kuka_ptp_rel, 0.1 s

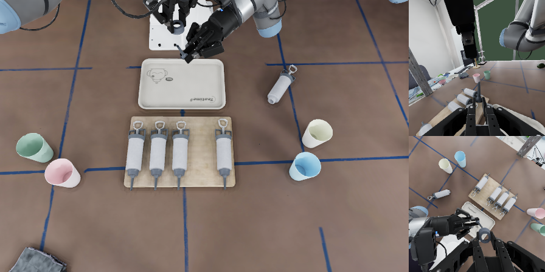R joints 31 -27 111 -133 110 33, 368 -6 356, 1 0 -100, 56 -83 0, 32. L joints -11 -112 -100 -169 -65 -7, 357 15 235, 55 -76 -34, -83 -52 -17, 19. Camera 861 11 809, -41 6 -91, 6 100 4

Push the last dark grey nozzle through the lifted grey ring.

R: PTP_REL {A1 0.01, A2 0.09, A3 -0.16, A4 0.06, A5 0.00, A6 0.00}
R: GRIP(0.0)
L: PTP_REL {A1 -0.22, A2 -0.78, A3 1.61, A4 -3.12, A5 -0.06, A6 -0.13}
L: GRIP(0.1)
